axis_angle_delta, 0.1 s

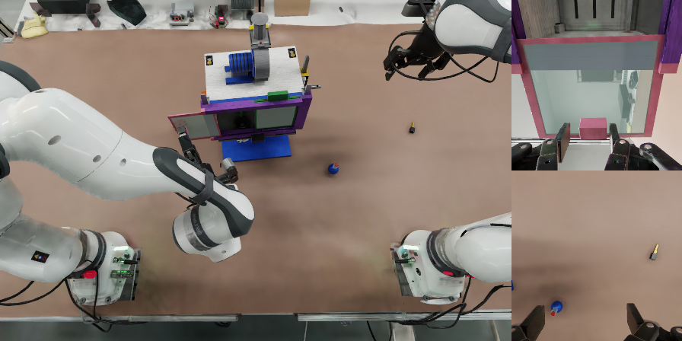R 445 -388 331, 0 0 -100, 1 -100 0, 86. L 302 230 273, 91 41 1, 2 -1 -100, 44. Camera -51 23 935, 35 0 -94, 0 -100 -1

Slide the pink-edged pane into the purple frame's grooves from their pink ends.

right position: 0.0 0.0 0.0; rotation: -0.56 0.75 0.36 0.1; gripper: 8.6
left position: 0.1 0.1 0.0; rotation: 0.30 -0.38 -0.87 0.1; gripper: 4.4
